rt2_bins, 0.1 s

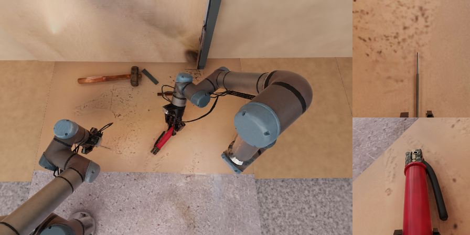R 235 -127 38, -49 46 -74, 87 30 -39, 33. L 348 261 46, 1 0 -100, -74 67 -1, 19. Camera -16 -32 1103, 28 -13 -95, -43 -90 0

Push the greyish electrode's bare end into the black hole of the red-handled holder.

0 128 128 128 128 128 128 255 127 127 126 128 128 128 198
